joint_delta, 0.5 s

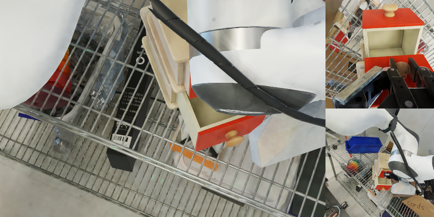R joints 22 54 -59 -94 70 107 -105, 651 -192 172, 15 32 -94, -72 68 11, 25. Camera 328 -244 888, 32 16 -93, 46 -89 0

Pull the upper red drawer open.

R495504505490506507481475
